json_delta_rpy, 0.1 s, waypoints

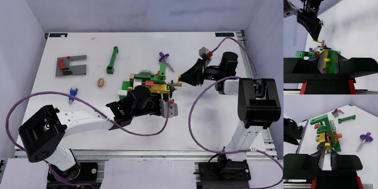R 377 -154 148, 18 98 -5, 94 -19 -29, 15. L 250 -83 166, 36 -85 -38, -82 -9 -57, 35. Camera -155 3 955, 48 2 -88, 0 -100 -2

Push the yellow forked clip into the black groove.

{"right": {"position": {"x": -9.7, "y": 8.3, "z": 16.8}, "rotation": {"roll": 0.6, "pitch": -3.9, "yaw": 2.3}, "grip": 0.00}, "left": {"rotation": {"roll": 0.2, "pitch": 0.8, "yaw": -0.2}}}
